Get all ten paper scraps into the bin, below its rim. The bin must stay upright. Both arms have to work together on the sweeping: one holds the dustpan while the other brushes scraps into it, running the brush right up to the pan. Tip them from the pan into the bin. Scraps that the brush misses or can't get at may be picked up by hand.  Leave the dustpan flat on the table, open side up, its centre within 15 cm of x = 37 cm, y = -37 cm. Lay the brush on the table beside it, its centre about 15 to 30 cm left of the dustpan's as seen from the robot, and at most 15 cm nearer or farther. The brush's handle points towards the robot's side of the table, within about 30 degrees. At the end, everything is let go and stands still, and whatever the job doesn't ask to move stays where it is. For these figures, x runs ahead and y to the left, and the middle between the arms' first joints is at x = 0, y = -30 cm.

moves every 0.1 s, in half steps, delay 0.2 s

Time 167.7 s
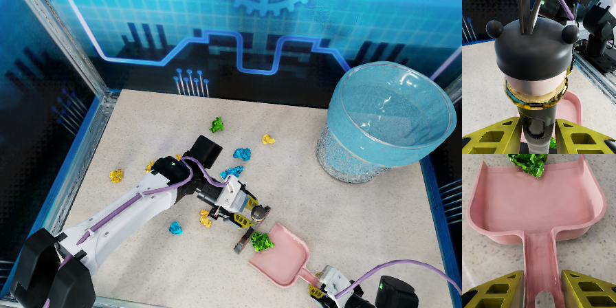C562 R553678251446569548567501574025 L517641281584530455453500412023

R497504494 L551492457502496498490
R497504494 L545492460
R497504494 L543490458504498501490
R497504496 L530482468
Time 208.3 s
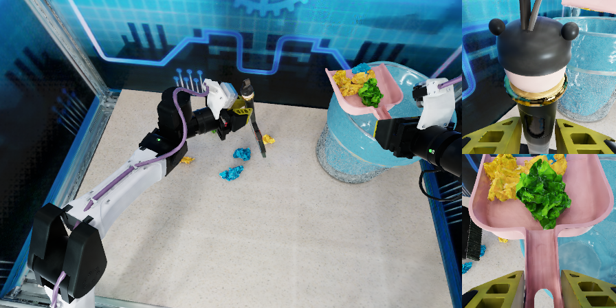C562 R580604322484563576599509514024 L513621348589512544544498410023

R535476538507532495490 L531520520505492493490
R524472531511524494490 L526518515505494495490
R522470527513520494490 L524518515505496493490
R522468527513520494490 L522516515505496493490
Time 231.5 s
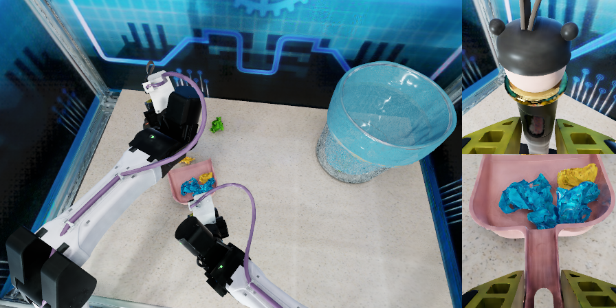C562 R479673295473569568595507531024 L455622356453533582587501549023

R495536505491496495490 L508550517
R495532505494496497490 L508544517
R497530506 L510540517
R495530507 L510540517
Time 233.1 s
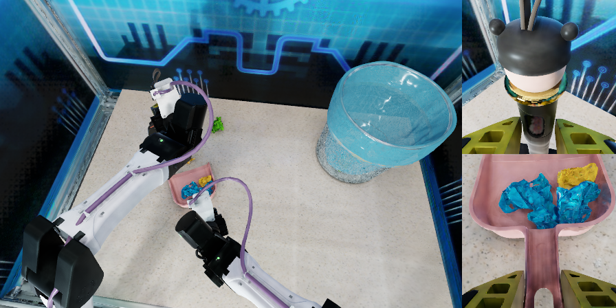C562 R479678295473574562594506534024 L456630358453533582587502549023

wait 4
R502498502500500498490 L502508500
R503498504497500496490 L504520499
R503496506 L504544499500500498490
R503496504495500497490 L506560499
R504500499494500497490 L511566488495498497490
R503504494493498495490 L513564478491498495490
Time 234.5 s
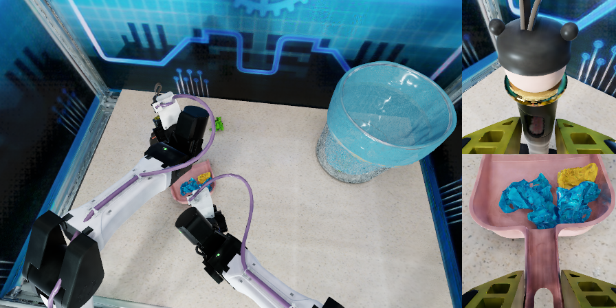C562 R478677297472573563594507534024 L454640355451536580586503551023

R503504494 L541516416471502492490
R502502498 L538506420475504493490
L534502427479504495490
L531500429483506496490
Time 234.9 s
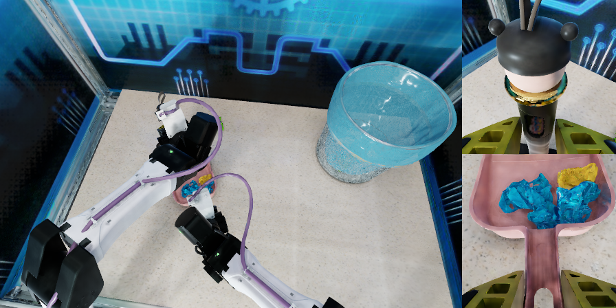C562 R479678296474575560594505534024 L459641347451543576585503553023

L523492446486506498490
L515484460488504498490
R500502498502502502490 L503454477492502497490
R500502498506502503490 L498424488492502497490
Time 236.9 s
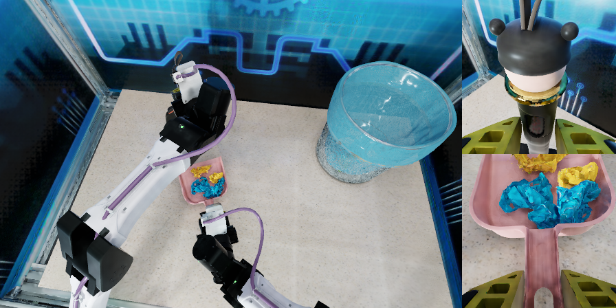C562 R486677295475551582596501528024 L471620364458529586589499545023

R571490490474516500490 L552486570529516504490
R564506483471512498490 L542494557523514503490
R550514479469508498490 L536510545515514504490
R535510479474504500490 L533514536512514502490
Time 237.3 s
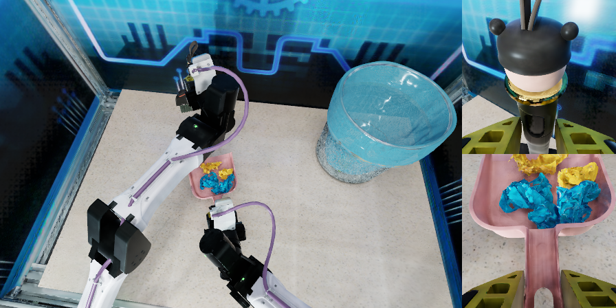C562 R494673296480555581598503522024 L478620374461515591592497540023

R526500482476504503490 L534512530510514501490
R519486489482504504490 L534514526510514499490
R513478494489504506490 L529506522510512497490
R511480494488504504490 L525504517508512497490
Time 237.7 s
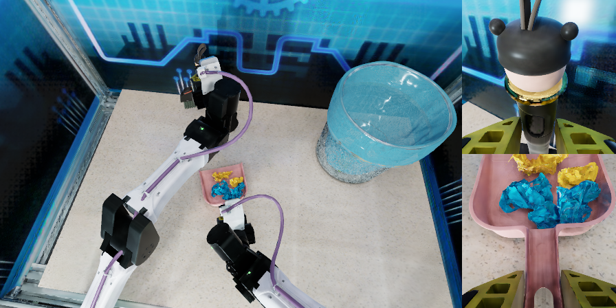C562 R499679294484568572598502520024 L481625379464511592593499537023

R509484495488504504490 L520502511507510495490
R509486495488504502490 L519504509507510495490
R511490492488504502490 L517514508506508497490
R511492492490504501490 L517524508502508498490
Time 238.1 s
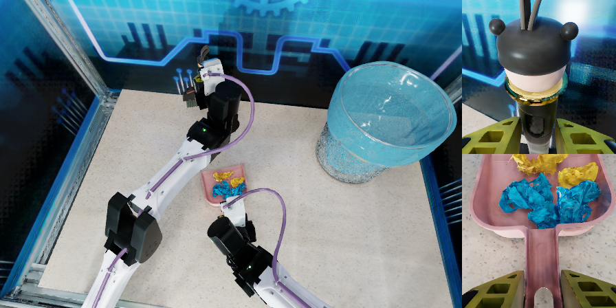C562 R500679294484572568598504519024 L483626380465509593594498535023

R509492493492504501490 L517524508502508498490
R509494493494502501490 L517520506502508498490
R511494492 L517520506502508498490
R511494492 L517518506500508498490
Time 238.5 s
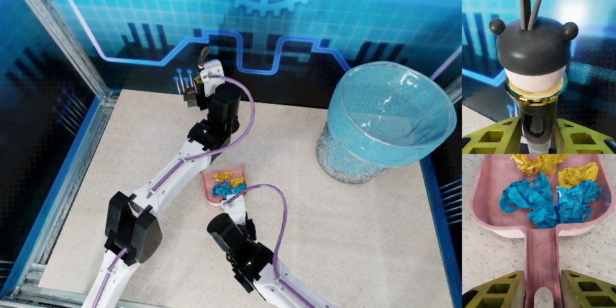C562 R500679294484574565598504518024 L483627380466509593594498535023

R511494492 L517510506502508498490
R511494492 L515508506502508498490
R509496493 L517508506502508498490
R505498493 L515510506500506500490
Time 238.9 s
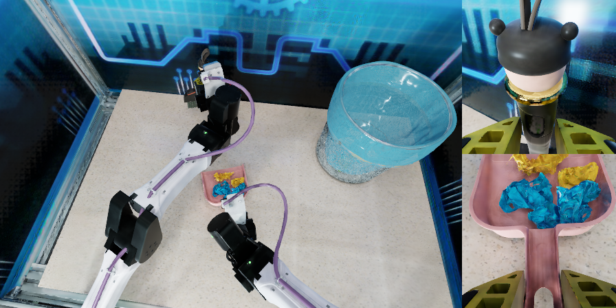C562 R500678294484574565598505518024 L483629380466509593594498535023

R503498495 L511512505
L508510503
L506500501
L502490500
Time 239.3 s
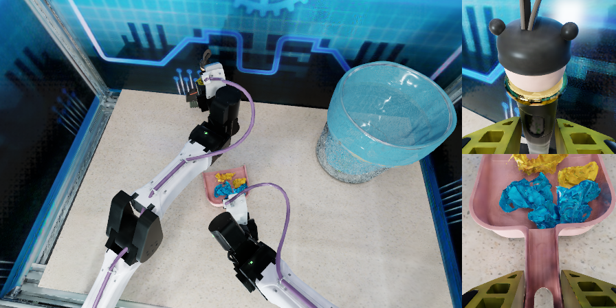C562 R501678294485576564598505518024 L484631381468509594595497532023

L502486500
L500488498
L500490498
L500496498
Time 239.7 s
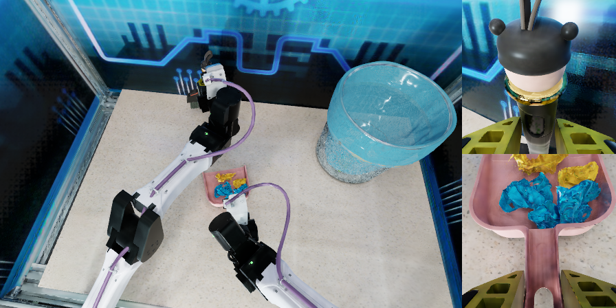C562 R501678293485576564598505517024 L484631381469509595595498532023

L498496498
L498496500
L498496500
hold
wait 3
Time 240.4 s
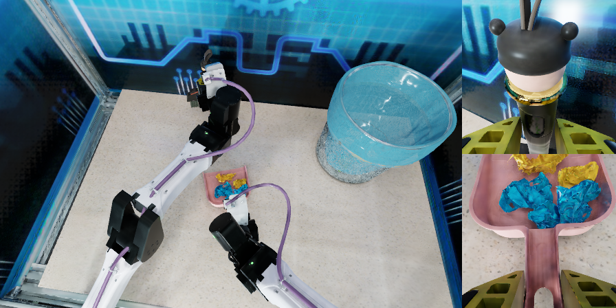C562 R501678293485576564598505517024 L484630382469508595595497532023

hold
hold
hold
L500504500
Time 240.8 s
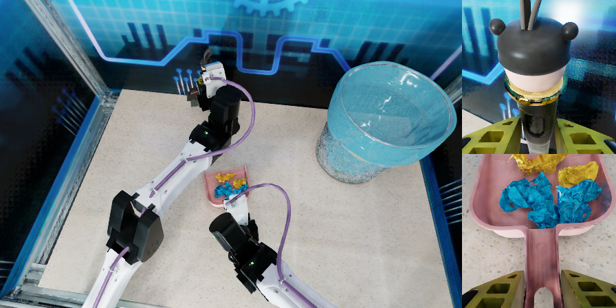C562 R501678293485576564598505517024 L484630382469508595595497532023

R498500500 L500516498
R498500498 L502528498
L504552497
L503576495
L505582477490500499490
L508578456483498496490
L515548429477496493490
L520522406469496494490
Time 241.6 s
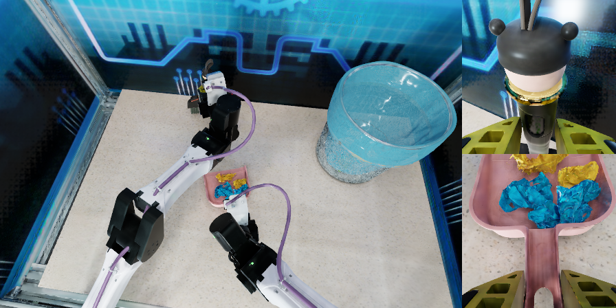C562 R501678293485576564598505517024 L484639381468511594595499532023

L521522404465498497490
L518522397464496499490
L507526392460494499490
L498528397462492501490
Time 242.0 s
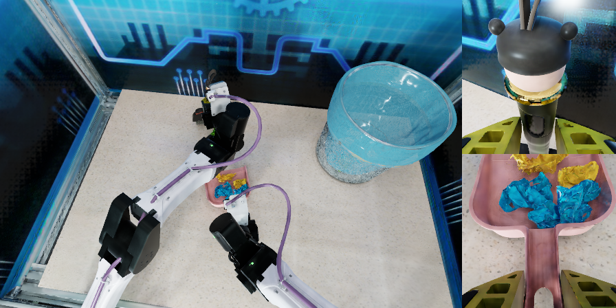C562 R502678293485576564598505517024 L488641371470521593595498532023

L495528390460490501490
L492530384458490504490
L490530394462492505490
L490522398464494505490
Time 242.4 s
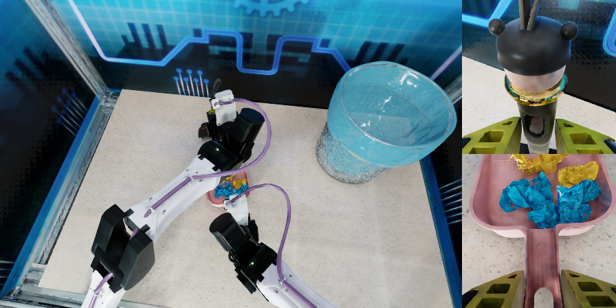C562 R502678293485576564598505517024 L492641359470534589595498532023

L493518402468494504490
L493508408474496504490
L496500412478498505490
L495500420483500506490
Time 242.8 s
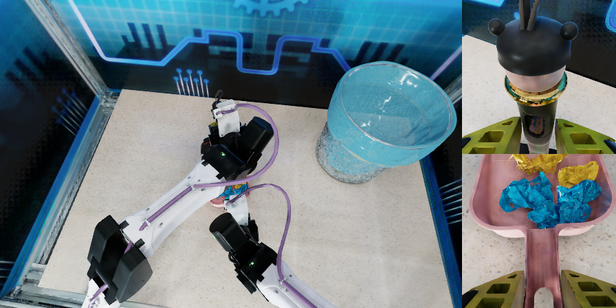C562 R502678293485576564598505517024 L494641348469544585594499534023

L492502428487500506490
L485490448489498506490
L479476465491496505490
L477460477493496505490
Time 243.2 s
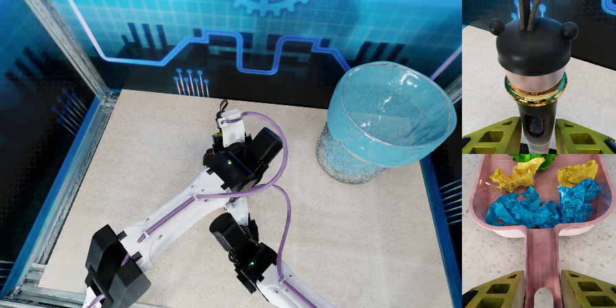C562 R502678293485576564598505517024 L496641341470548583594502533023

L479448483495498505490
L480450487497496505490
L478462489495496507490
L479474491495496509490
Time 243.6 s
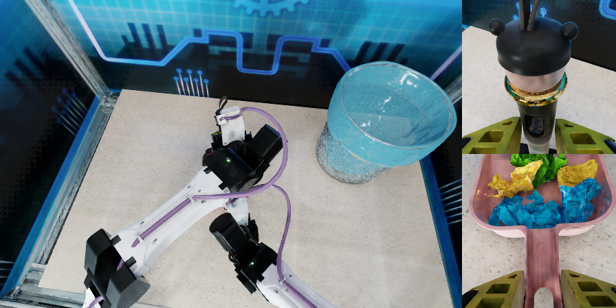C562 R502678293485576564598505517024 L496635339471550582595501532023

L479492491493496511490
L481510491491496511490
L483512492492496513490
L483508496493496511490
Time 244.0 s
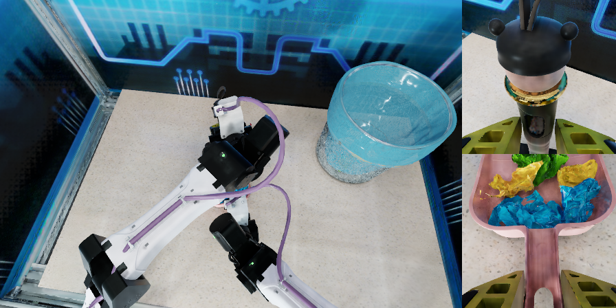C562 R502678293485576564598505517024 L496627339472549583595499532023

L481500496493496511490
L481500496493496511490
L479506497493496511490
L479514495493496511490
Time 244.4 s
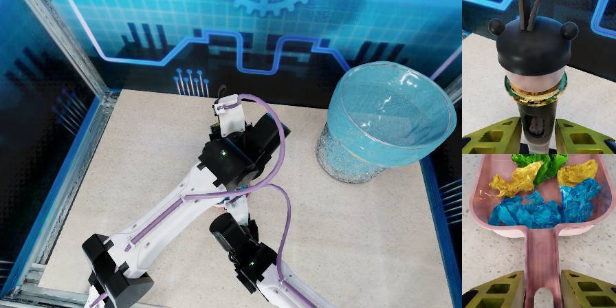C562 R502678293485576564598505517024 L497626339473550582595499532023

L477520495494496513490
L477520495494494513490
L477520495494494513490
L479518497495496511490
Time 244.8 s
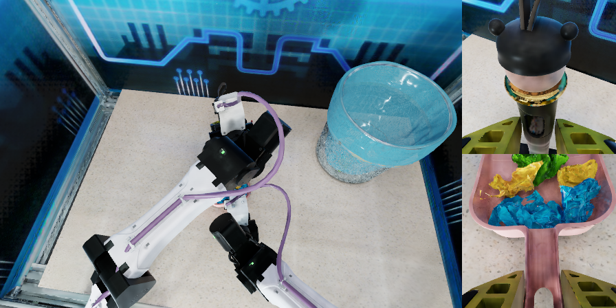C562 R502678293485576564598505517024 L497625339473550582595499532023

L484514498497496508490
L488508500499496506490
L494490501
L496488501
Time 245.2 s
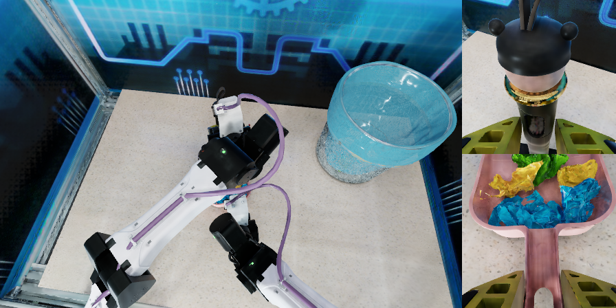C562 R502678293485576564598505517024 L495629338470552580595505532023

L498488502
L500488502
L502490502
L502494502
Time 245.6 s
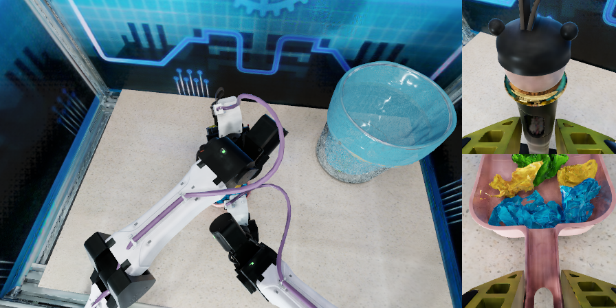C562 R502678293485576564598505517024 L494628338468551580594506533023

hold
L502506500
L502506500
L502504500
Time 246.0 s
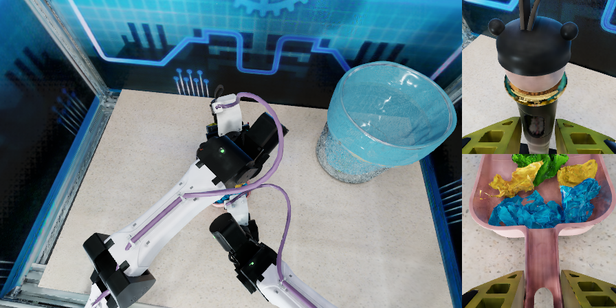C562 R502678293485576564598505517024 L494627338469550581594505534023

hold
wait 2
R502502500504502501490
R502502498510502503490
R502502502523502505490 L501494496
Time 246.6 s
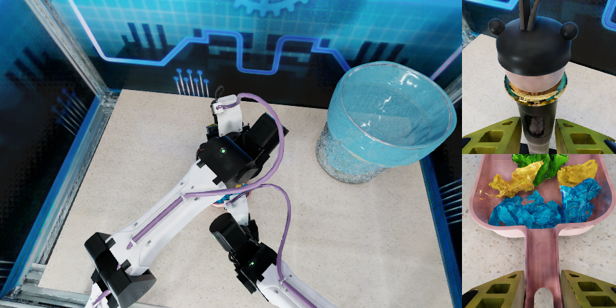C562 R502678293485575564598505517024 L494627338468550580594506534023

R501500504533502508490 L499488492500504502490
R506486527535502505490 L495464476503512506490
R513474551533504506490 L489442461505520509490
R512468559529504504490 L486422459509522507490
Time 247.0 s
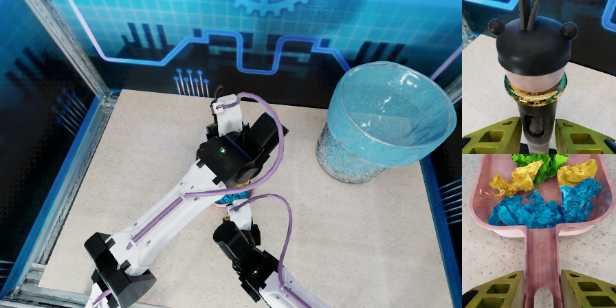C562 R503680293485569571599505515024 L494628338468550580594507533023

R520460574527506504490 L492386455516526502490
R529456581527508502490 L495382448517532504490
R534454586524508501490 L492400441514534510490
R517462568520504501490 L498424456511528507490
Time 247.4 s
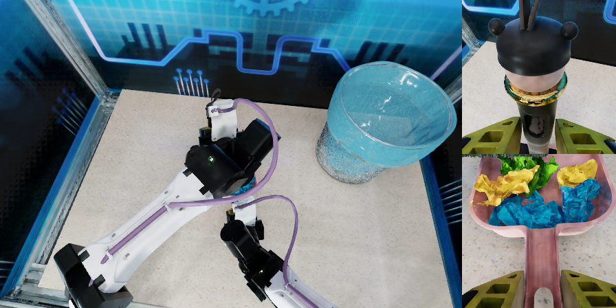C562 R507676299486561578599505513024 L490623333471549582596514526023

R513450567521500503490 L501440464509528505490
R515444567521498503490 L501454466507530505490
R524432573521500503490 L500464458503534510490
R515436565519498505490 L507460465503530504490
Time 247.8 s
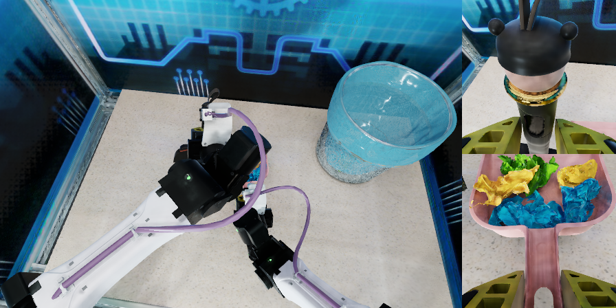C562 R513671307491555583600504509024 L487615327476545586596521516023

R506424558519494507490 L514462470502530502490
R501412554519490507490 L519472473500532502490
R508396561521490509490 L516488472495534507490
R505400552519490509490 L517486475496530503490
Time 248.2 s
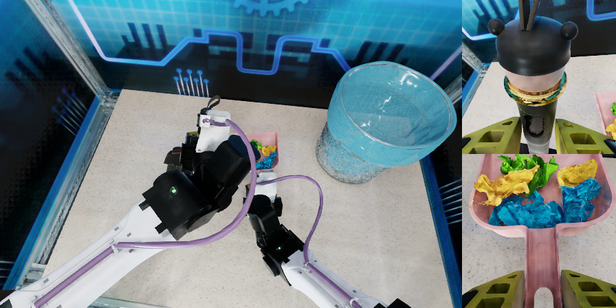C562 R520667314495552586600502504024 L485614323481545587595529506023

R505396548517490508490 L521486477496530501490
R500398544513488504490 L521490477496530503490
R505394548510488503490 L521496477494530503490
R503408538510488503490 L519490479496526501490
